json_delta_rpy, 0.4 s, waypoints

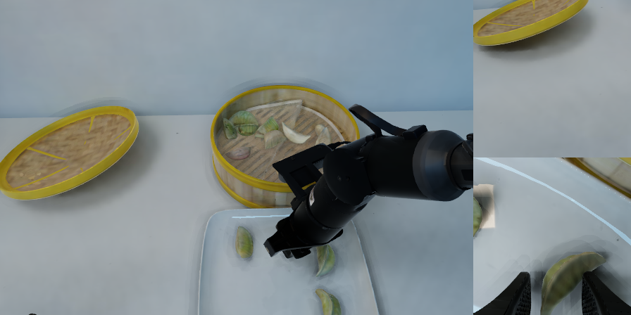R 324 -65 26, 19 21 -96, 51 -86 -8, 32. L 171 288 133, 93 -3 -37, -7 -99 -8, 99. Camera 15 8 533, 69 2 -72, -1 -100 -4

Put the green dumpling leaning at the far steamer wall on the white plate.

{"right": {"position": {"x": 5.2, "y": 12.8, "z": 8.2}, "rotation": {"roll": 1.7, "pitch": -1.7, "yaw": 0.7}, "grip": 0.33}, "left": {"position": {"x": 0.0, "y": -0.1, "z": 0.0}}}
